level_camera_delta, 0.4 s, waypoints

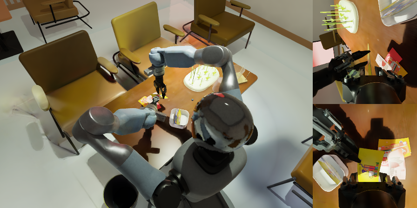R 41 978 819, 10 98 -15, -56 18 81, 58. L 12 950 770, 17 50 85, -32 84 -43, 29. Camera 1098, 1 79 61, 100 -1 0

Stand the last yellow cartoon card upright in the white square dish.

R500500500500500500494 L500507506503501499471
